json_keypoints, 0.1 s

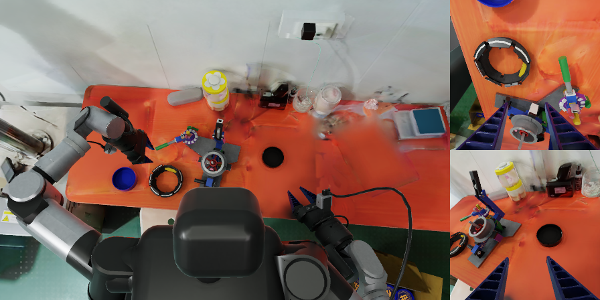R 226 -279 214, 82 42 -39, 32 -90 -29, 50. L 376 236 161, -8 -25 -96, 100 0 -8, 49. Camera 41 -34 1244, 31 0 -95, -1 -100 0
{"right": {"points": [127.4, -329.6, 260.8, 214.4, -247.8, 223.8, 236.7, -310.8, 203.2]}, "left": {"points": [385.3, 266.7, 277.2, 410.5, 236.4, 158.7, 341.4, 236.5, 164.2]}}

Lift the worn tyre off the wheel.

{"done": true}
